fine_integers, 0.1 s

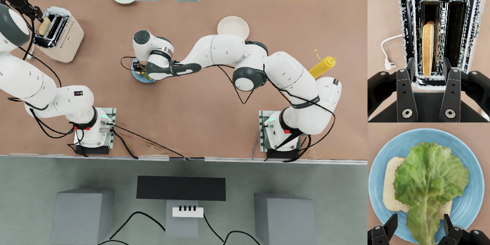R 284 238 54, 4 10 -99, 6 -99 -10, 73. L 471 777 246, 0 0 -100, -27 -96 0, 45. Camera -255 26 1172, 21 0 -98, 1 -100 0
28390,23778,5391,-30428,-863,-665,7349,47124,77674,24626,-31109,4259,79,4544

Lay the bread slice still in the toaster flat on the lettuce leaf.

28456,21112,9826,-30676,-519,-680,7435,47124,77674,24626,-31105,4230,60,4614
